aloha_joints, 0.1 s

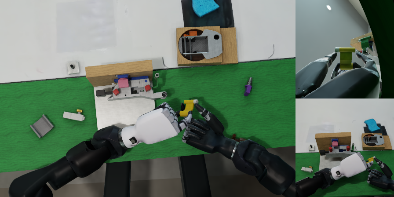R joints -23 -43 51 -7 160 11 -8, 425 -102 96, 71 45 54, 11 69 -72, 42, tips 6 92 174, 8 151 188, -6 94 121, -25 98 124, -43 98 120. L joints -42 25 -64 4 75 3 36, 406 -83 105, 48 -69 -54, -12 -66 75, 26, tips 5 115 163, 5 166 168, 14 113 108, 34 116 106, 51 119 104. Camera 306 23 1218, 13 -1 -99, -5 -100 0
[-0.728, 0.443, -1.109, 0.076, 1.311, 0.061, 0.624, 0.28, 0.005, 0.115, 0.163, 0.005, 0.166, 0.168, 0.014, 0.113, 0.108, 0.034, 0.116, 0.106, 0.051, 0.119, 0.104, -0.405, -0.744, 0.893, -0.123, 2.784, 0.185, -0.132, 0.45, 0.006, 0.092, 0.174, 0.008, 0.151, 0.188, -0.006, 0.094, 0.121, -0.025, 0.098, 0.124, -0.043, 0.098, 0.120]

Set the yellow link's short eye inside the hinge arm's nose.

[-0.728, 0.443, -1.109, 0.077, 1.311, 0.061, 0.624, 0.00, 0.005, 0.115, 0.163, 0.005, 0.167, 0.168, 0.014, 0.113, 0.108, 0.034, 0.116, 0.106, 0.051, 0.119, 0.104, -0.403, -0.737, 0.896, -0.119, 2.783, 0.185, -0.130, 0.53, 0.006, 0.092, 0.173, 0.008, 0.151, 0.188, -0.006, 0.094, 0.121, -0.025, 0.098, 0.124, -0.043, 0.098, 0.120]
